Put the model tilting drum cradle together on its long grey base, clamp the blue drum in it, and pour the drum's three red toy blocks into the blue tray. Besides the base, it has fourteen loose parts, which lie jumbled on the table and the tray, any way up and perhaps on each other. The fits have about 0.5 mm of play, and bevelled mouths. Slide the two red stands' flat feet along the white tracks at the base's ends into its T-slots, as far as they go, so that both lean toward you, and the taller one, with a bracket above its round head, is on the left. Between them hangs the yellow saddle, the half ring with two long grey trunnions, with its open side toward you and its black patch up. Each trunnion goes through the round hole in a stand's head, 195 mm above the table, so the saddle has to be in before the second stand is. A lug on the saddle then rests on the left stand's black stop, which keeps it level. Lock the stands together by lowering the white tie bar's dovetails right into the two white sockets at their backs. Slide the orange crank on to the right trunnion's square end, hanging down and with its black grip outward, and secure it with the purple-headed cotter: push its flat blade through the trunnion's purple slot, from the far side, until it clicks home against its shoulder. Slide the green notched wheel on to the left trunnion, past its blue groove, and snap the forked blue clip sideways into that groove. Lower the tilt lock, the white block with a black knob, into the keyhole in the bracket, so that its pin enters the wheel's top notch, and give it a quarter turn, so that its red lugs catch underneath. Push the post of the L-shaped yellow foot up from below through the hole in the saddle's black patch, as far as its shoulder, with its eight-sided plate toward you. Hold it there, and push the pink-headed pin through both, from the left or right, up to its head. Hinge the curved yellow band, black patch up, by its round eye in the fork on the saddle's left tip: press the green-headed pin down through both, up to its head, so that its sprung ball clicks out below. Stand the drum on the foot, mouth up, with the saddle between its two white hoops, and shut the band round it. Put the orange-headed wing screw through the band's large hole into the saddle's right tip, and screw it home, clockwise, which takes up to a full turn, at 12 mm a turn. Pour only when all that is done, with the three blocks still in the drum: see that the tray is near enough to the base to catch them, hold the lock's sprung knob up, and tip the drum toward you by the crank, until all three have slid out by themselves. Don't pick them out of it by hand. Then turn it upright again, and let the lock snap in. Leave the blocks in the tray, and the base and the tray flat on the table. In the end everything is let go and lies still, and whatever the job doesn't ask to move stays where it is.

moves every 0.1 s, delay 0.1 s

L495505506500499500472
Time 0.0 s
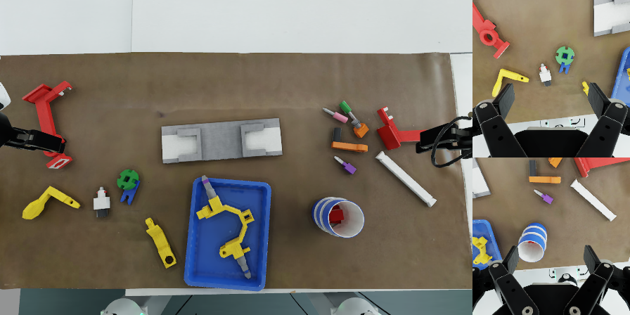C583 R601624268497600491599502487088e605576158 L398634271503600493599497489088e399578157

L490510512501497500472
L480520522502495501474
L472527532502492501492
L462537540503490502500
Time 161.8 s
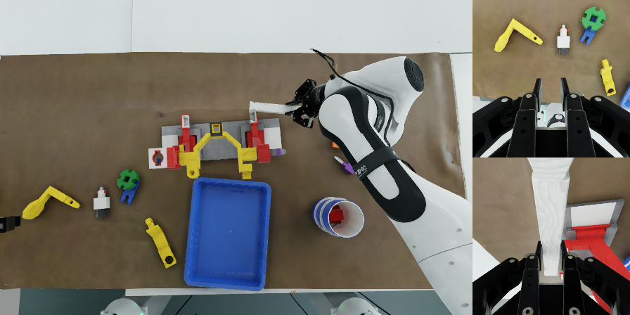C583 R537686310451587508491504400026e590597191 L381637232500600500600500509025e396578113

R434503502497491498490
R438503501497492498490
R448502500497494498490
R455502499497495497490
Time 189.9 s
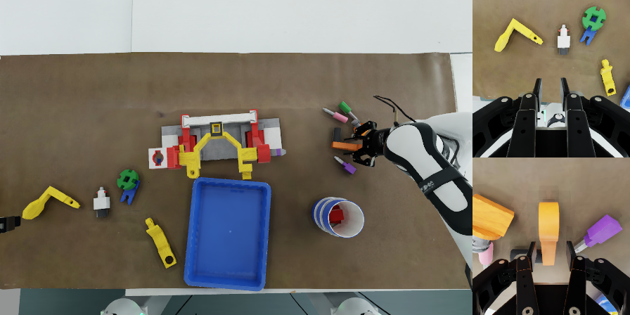C583 R592707284459591503487498401044e605586181 L381637232500600500600500509025e396578113

R499505504
R499505504
R499504504
R499503503
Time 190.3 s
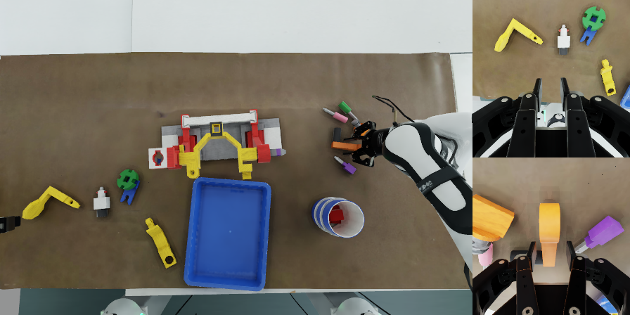C583 R592708284459591503487498401044e605586181 L381637232500600500600500509025e396578113

R500502503
R501500503
R502499503
R502498503
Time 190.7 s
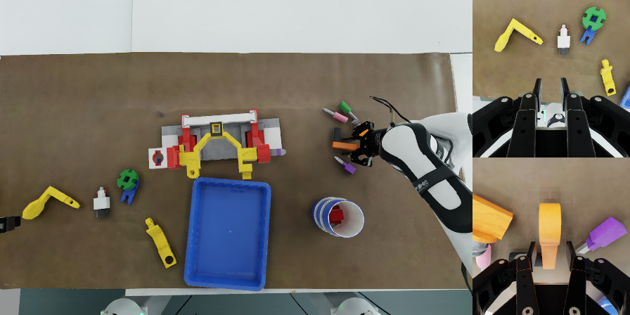C583 R591709284460591503488498401044e604587182 L381637232500600500600500509025e396578113

R501498502
R500499501
hold
hold
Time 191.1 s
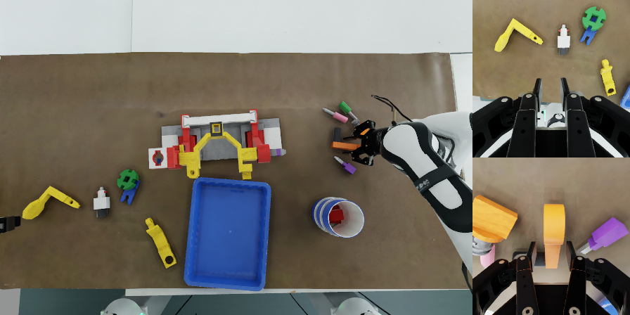C583 R592709285460591504487499401044e604587182 L381637232500600500600500509025e396578113

hold
R499500499499500501460
R499499499499500501460
R499499499499500501460
R500499499499500500473
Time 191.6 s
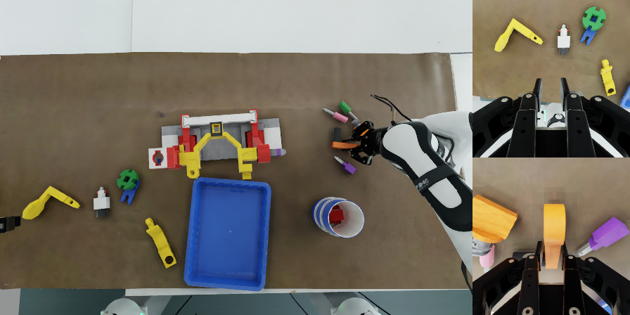C583 R591709285459591504488498401023e604587182 L381637232500600500600500509025e396578113

R500500499500500500481
R500500500500500500481
R500500500500500500481
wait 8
R500494500 L500500500500500500534
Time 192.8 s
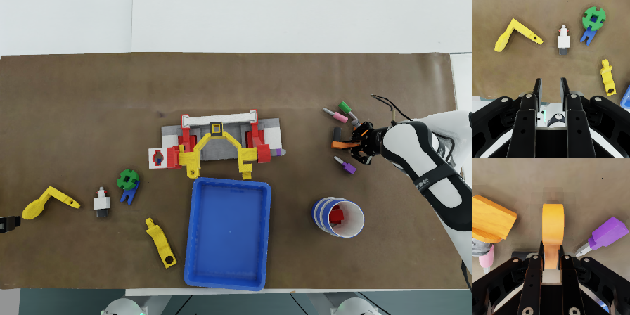C583 R591709285459591503488498401019e604587182 L381637232500600500600500509025e396578113

R500488499 L500500500500500500534
R500480499 L507498499498495497533
R501473497 L514497498497491495519
R501459493 L527494496494483490505
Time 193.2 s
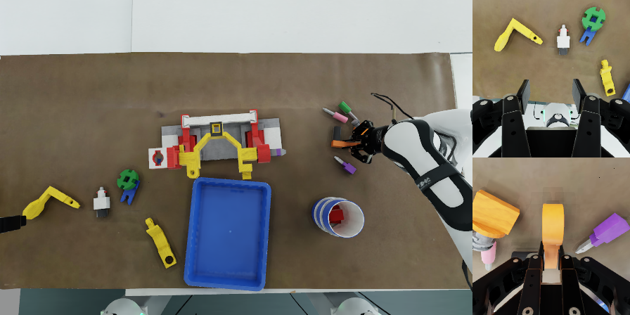C583 R591707286459591503488498401019e604587182 L382637232501600500599499511057e396578113

R501448487500502500490 L536491494491478486500
R494438481501507502490 L546487494487471482500
R487433475503511505490 L552484496485466480500
R471430468504518511490 L555483498483463478500
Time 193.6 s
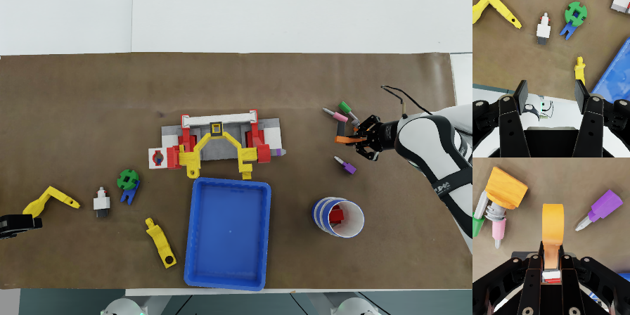C583 R589694287455589506486500401019e605584176 L394635229517598496593486535060e397578113

R456430462506525517490 L557484500482462477500
R444432459505530523490 L557484500481461476500
R440434457504533526490 L556484499481461476500
R438439455500535528490 L557486497481461476500
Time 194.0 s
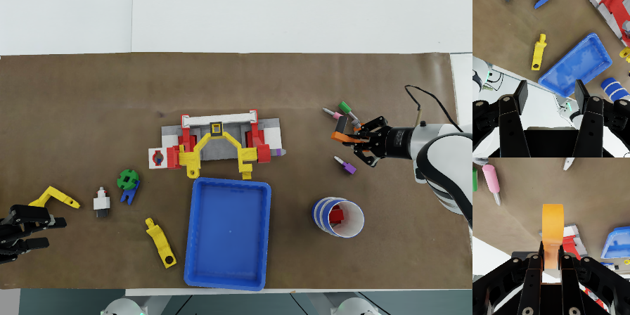C583 R576673283441578522464499407019e606577159 L413630228543590493566473571060e398578114

R439443455496536530490 L558487494482460476500
R441448455491536532490 L558487493483459477500
R442451455488535533490 L558487491485459477500
R445456456484533533490 L557486489485458477500
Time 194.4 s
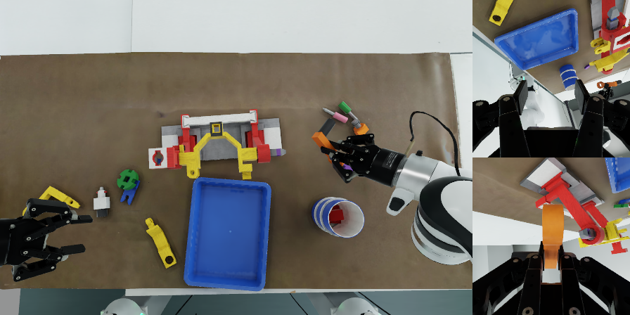C583 R554654276429555543438479424019e606573140 L432626228566575500525478594060e400579109

R447459458481531533490 L557487489485458477500
R448463460477529533490 L556487489485458477500
R450466462474527533490 L555488489486458477500
R451470464472526532490 L553488490486458477500
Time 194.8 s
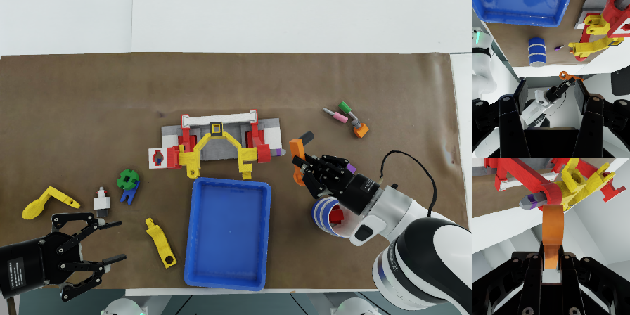C583 R533641267427538557433443452019e607574129 L451621226579558520480494598060e405587093

R452470467470525532490 L551488490486458477500
R455474472470522529490 L547488491487461479500
R458478476470520527490 L543487491488464480500
R465485481473517522490 L540488494490469482500
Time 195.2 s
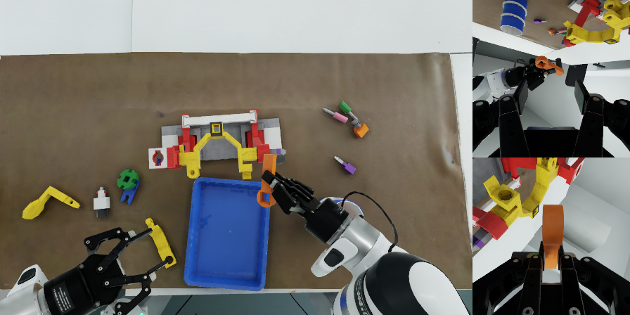C583 R516632257429532562451414487019e606574126 L469618224577545546443516580060e412601077

R469492486474515519490 L539489498491474484500
R474498491477513515490 L535494504493482488500
R478503495479511512490 L533498511495489491500
R483505497483509508490 L528498515497494494500
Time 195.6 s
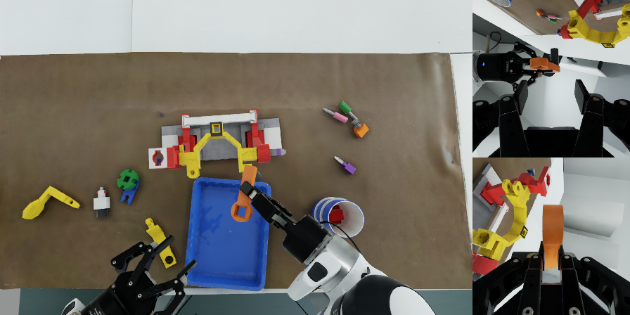C583 R505626252429532563470406514019e605574127 L479618223568539562427531560060e418612069

R487506497485508506490 L525497517498497496500
R492505498488507504490 L523495516498499497500
R496504498491506503490 L522495515498501497500
R499504498492505502490 L522494513498502497500
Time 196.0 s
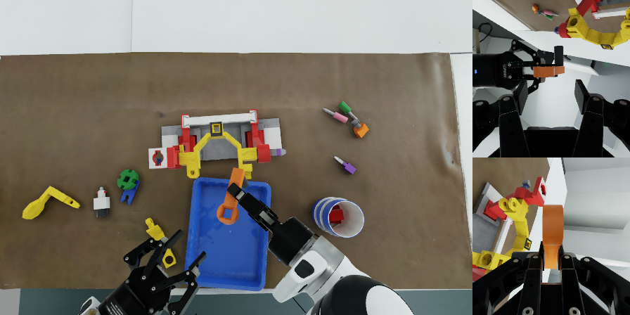C583 R499627251430534562478406527019e603574131 L482620226565538566424533556060e422612070

R502504498493505501490 L521494511498502497500
R503504498495505500490 L519493509499502497500
R505504499496504500490 L518493507499503497500
R506504500497504499490 L516492506500503498500
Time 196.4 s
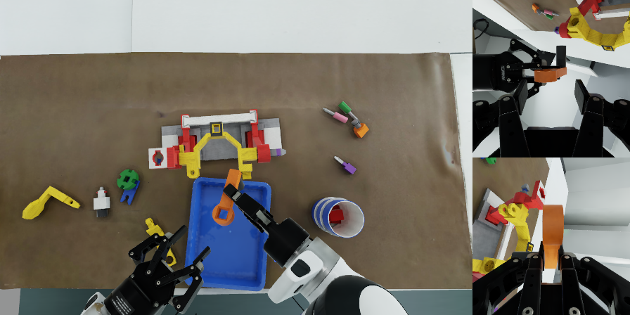C583 R497627250430535562481407531019e603573132 L484620228565538566424535555060e424611071

R506505500497503499490 L515492506500503498500
R507504500497503498490 L515492505500503498500
R505503500498503499490 L515492505500503498500
R503502499 L513494506
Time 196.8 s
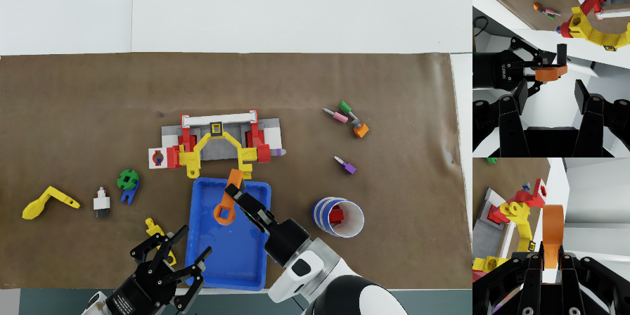C583 R498627250431536563481408533019e603573132 L485620228566538565425536555060e424610072

L509496505
L505498504
L502500501
hold
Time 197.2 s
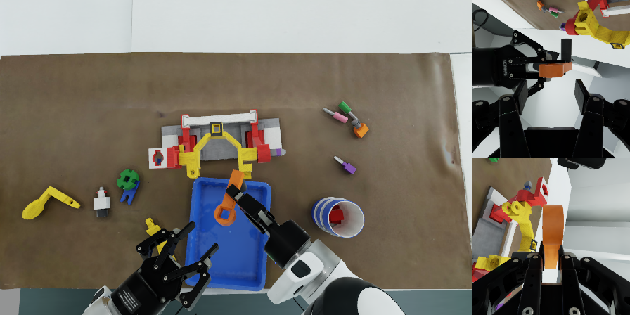C583 R499628250432537563481408534019e603573132 L488618230567537564426536557060e425607075

L499500497
L499500496
L499500496
L499500496
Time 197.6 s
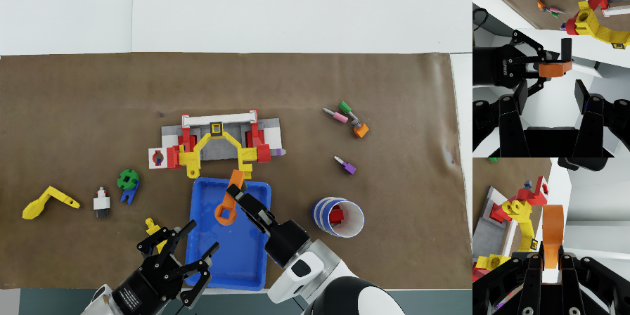C583 R499628250433537564481408534019e602574132 L488618230568537564426537557060e425606075

L499500496
L499500496
L499500496
L499500496
L498500497
L498501498
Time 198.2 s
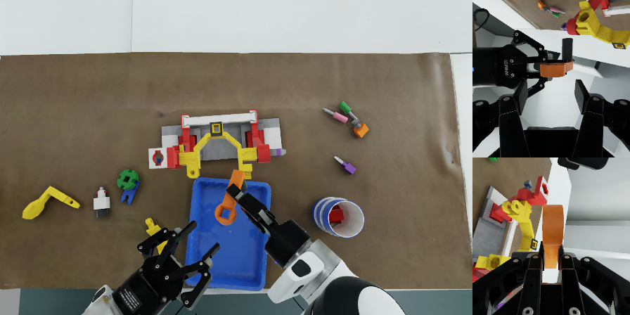C583 R499628250433537564482408534019e602574132 L488618230568537564426536557060e424607075

L498502498
L498502499
hold
hold
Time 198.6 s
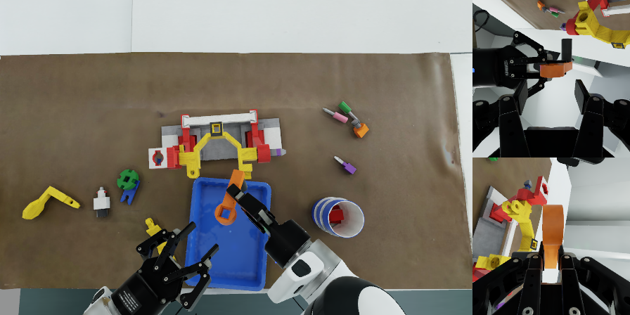C583 R499628250433537564482408534019e602574132 L488619230567537564426536557060e424607074

hold
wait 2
L503501503
L505503506
L505503506499501500500
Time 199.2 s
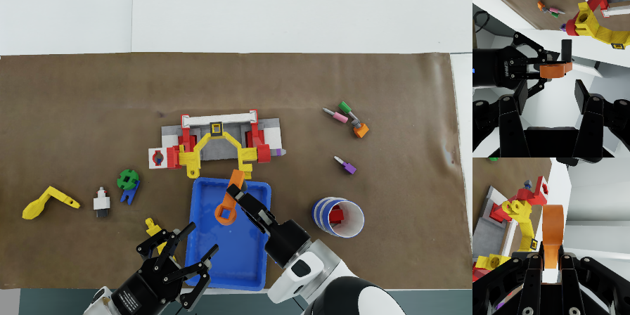C583 R499628250433537564481408534019e602574132 L488619229568537564426536557060e424608074

L506505509
L507506512500502501500
L507506513
L509507515
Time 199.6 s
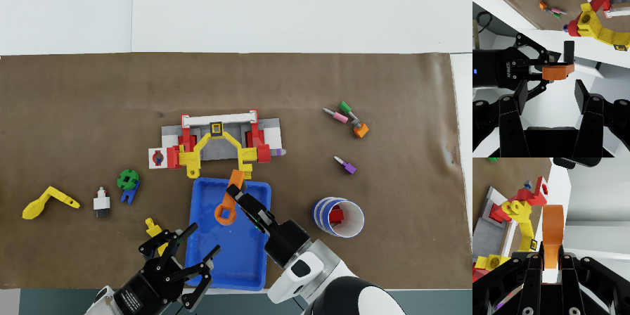C583 R499628250432537564481408534019e602574132 L489619229568537563427537558060e425608074

L510507517
L510505516
L511504518
L513503519
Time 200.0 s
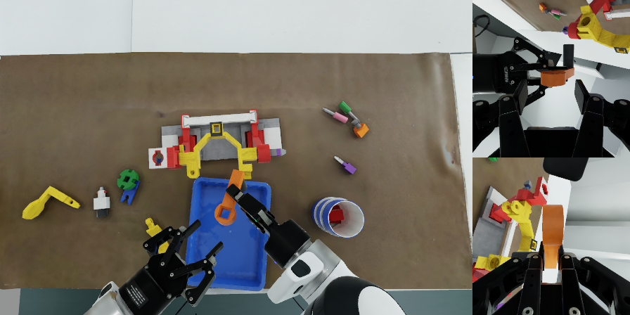C583 R499628250432537564481408534019e602574132 L490621230569537563427537558060e426607075

L512502518
L512503519
L512503520
L510502518
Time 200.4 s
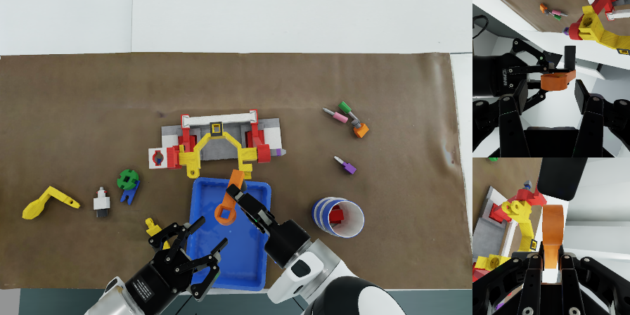C583 R499628250432537564481408534019e602574132 L492622232569537562428537558060e428606077

L511502519
L512502520
L511502519
L510502519
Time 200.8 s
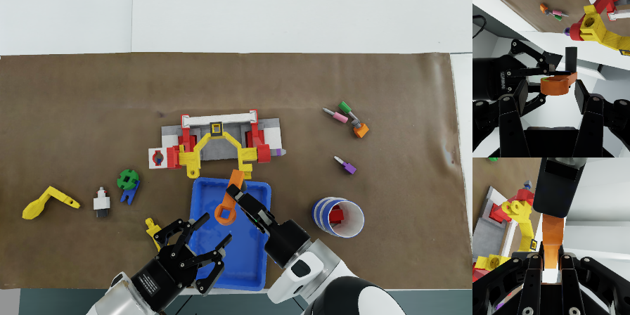C583 R499628250432537564481408534019e602574132 L494623233569537562428537558060e429605079

L509501519
L509501518
L508501517
L507500515
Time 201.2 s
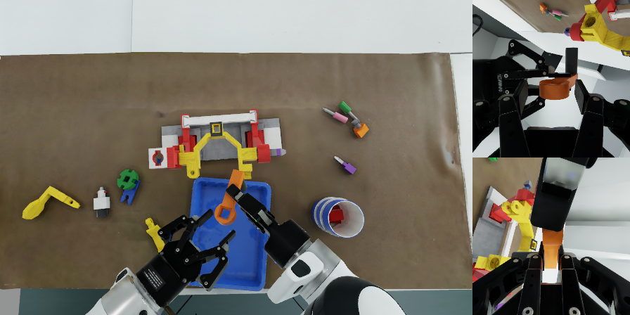C583 R499628250432537564481408534019e602574132 L496624235569538562428537558060e431604081

L505499514
L505499513
L504499513
L504499513
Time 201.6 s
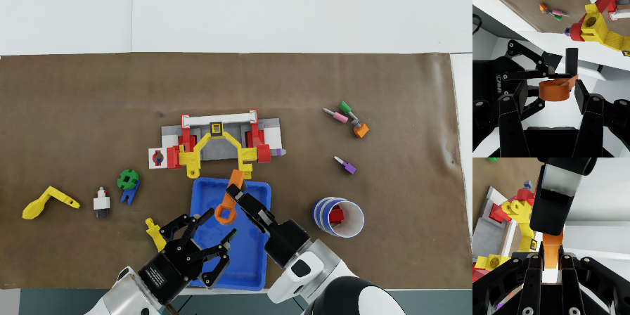C583 R499628250432537564481408534019e602574132 L496624235569538562428537558060e431603082

L504500512
L503501509
L502501506
L501501502
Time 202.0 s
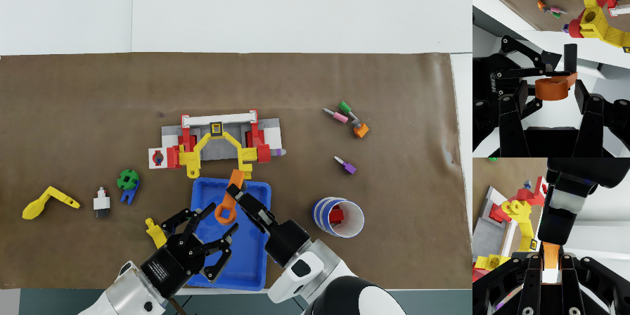C583 R499628250432537564481408534019e602574132 L497624238569537562427536558060e431600084

hold
L500500497
L499499496
L499499497
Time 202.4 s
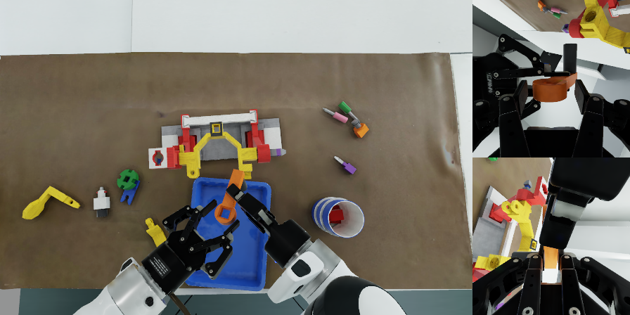C583 R499628250432537564481408534019e602574132 L497624239569538562428536558060e431599086

L499499497
L499499497
L499499497
L499499497
L499499497
L499500497
L498500497
L498501498
L498502499
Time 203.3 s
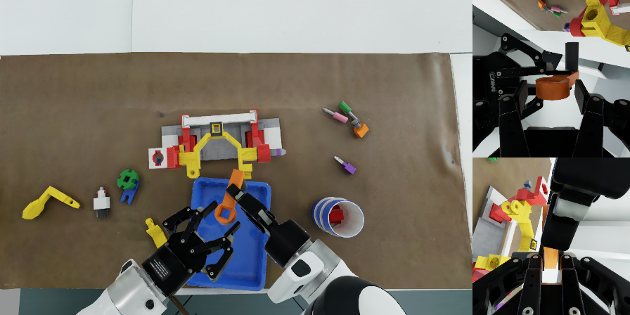C583 R499628250432537564481408534019e602574132 L498624239569537562427536559060e431600085

L498503499
L499502499
hold
L500500500499500499460
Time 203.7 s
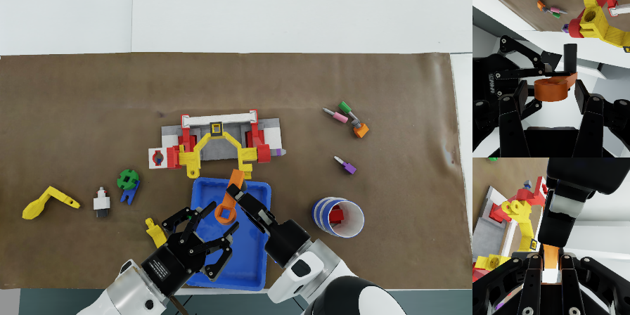C583 R499628250432537564481408534019e602574132 L497624239569537562427535559060e431600085

L500499500499500499460
L500499500499500499460
L500499500500500500460
L500499500500500500460
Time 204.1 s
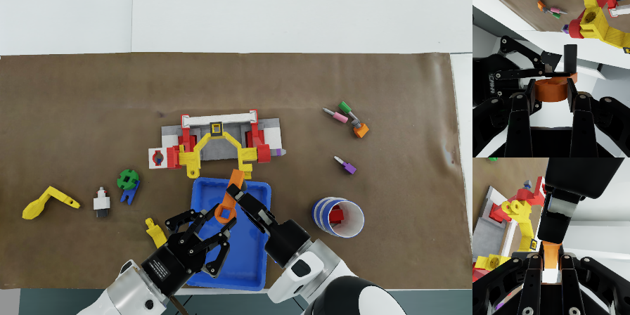C583 R499628250432537564481408534019e602574132 L497624238569538562427536558040e431600085

L500499500500500500460
hold
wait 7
R500500500500500500514
R500500500500500500514
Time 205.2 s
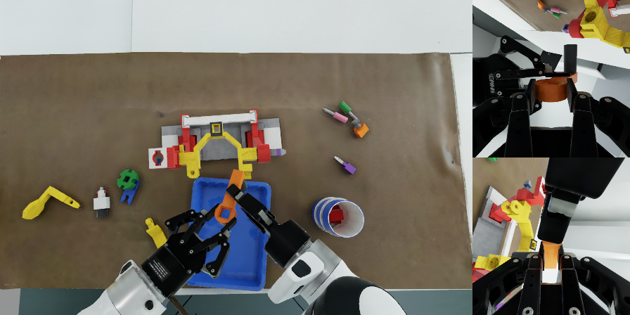C583 R499628250432537564481408534019e602574132 L497624238569537562427536558040e431600085

R500500500500500500514
R500501500500500500507
hold
hold
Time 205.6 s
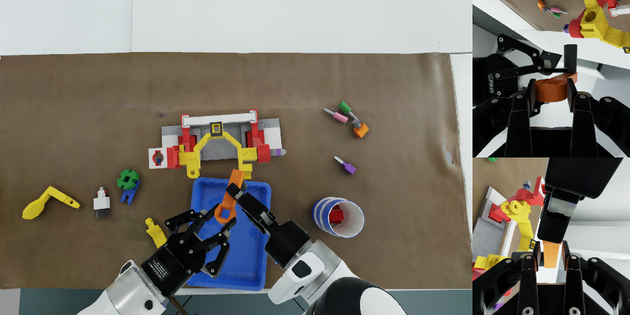C583 R499627250432537564482408534033e602574132 L497624238569537562427536558040e431600085

hold
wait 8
R503498497
R508496494
R513494491
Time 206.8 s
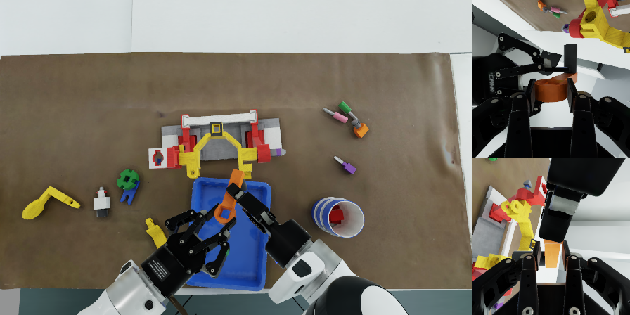C583 R499628250432537564482408534033e603574132 L497624238569537562427536558040e431600085

R517492489
R518491486
R518491485e529501494
R522491483500498498500e534502494
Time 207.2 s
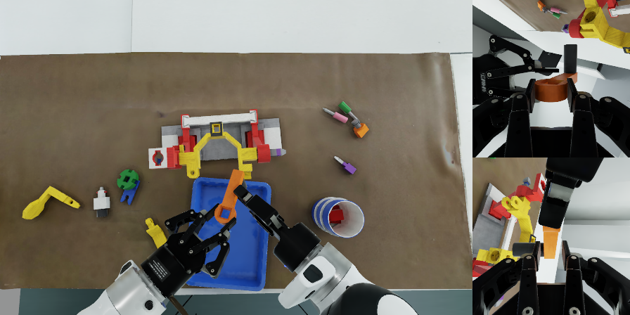C583 R503626249432536564482407533033e607574129 L497624238569538562427536558040e431600085

R526491482502497497500
R530494484510494492500
R533496485516491489500
R535499488525487484500e528509467
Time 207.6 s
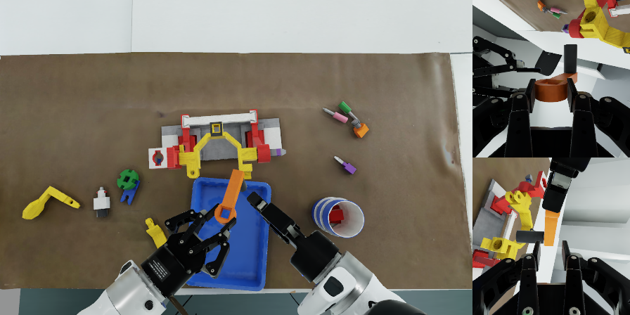C583 R510623245432535564478406527033e615574126 L497624238569538562427536558040e431600085

R537501492531484480500
R540503496535482477500
R541503497537481475500
R541504496537480474500
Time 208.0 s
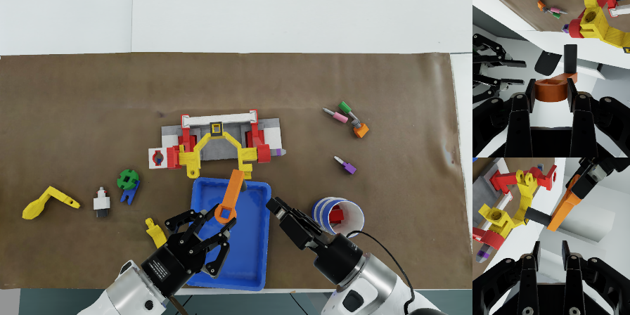C583 R520624245428529563458410493033e621577117 L497624238569538562427536558040e431600085

R540504494537480473500
R539504493536480472500
R538503493536480471500
R538503493535480470500
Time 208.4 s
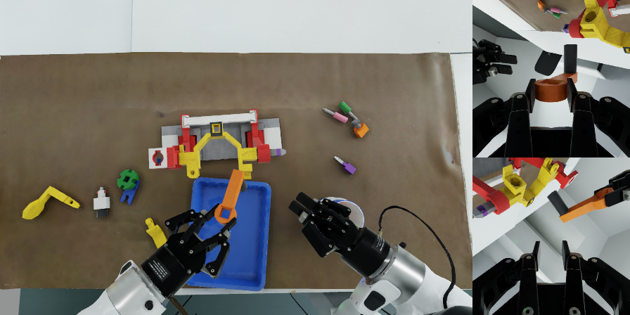C583 R532625245424526559441435452033e625580109 L497624238569538562427536558040e431600085

R539504494535480470500
R539504495534480469500
R540505496534480469500e504510481
R540505496533479468500
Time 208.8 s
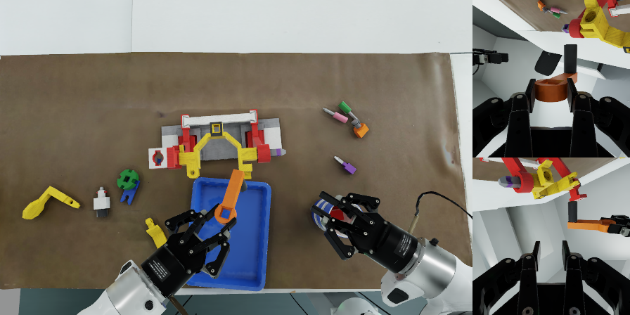C583 R543626245420529553440477423033e627583104 L497624238569538562427536558040e431600085

R540505497532479467500
R541506497531479467500
R542505498530478466500
R543504500528477466500
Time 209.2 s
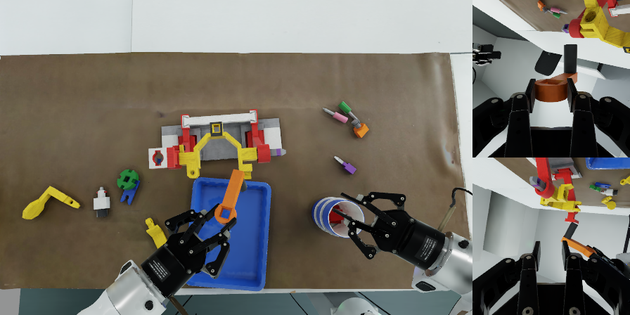C583 R554629244420538547459523412033e626585100 L497624238569538562427536558040e431600085

R544502502527477465500
R545501504526476465500
R546501506525475464500
R548502507522474463500
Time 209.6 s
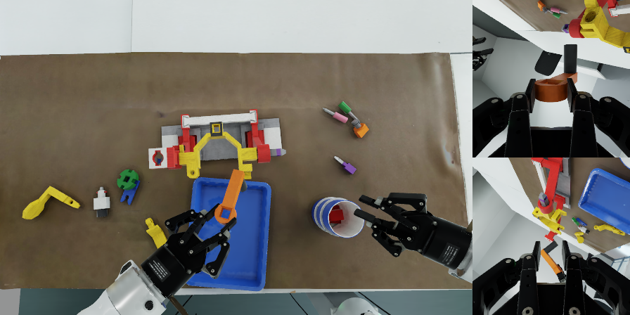C583 R565631242425552540496557418033e626585098 L497624238569538562427536558040e431600085

R549503509520474462500
R551505511517473462500
R553507514515472461500
R555508517511470460500e487481534
